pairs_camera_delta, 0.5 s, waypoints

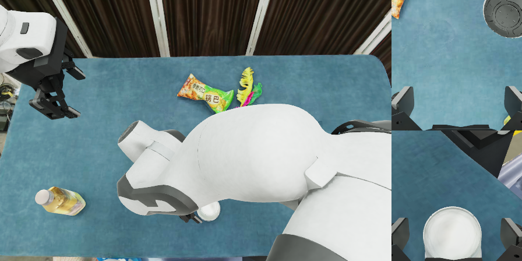R 38 218 749, 58 66 48, -61 74 -28, 85. L -252 -76 559, 27 34 90, 4 93 -37, 85. Camera 864, -2 -36 -93

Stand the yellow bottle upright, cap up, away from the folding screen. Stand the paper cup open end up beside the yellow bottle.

R: position x=+20 y=+22 z=+17 rotation rx=+0.6 ry=-0.5 rz=+0.8 grip=-1 | L: rotation rx=+0.0 ry=-0.2 rz=+0.3 grip=+1
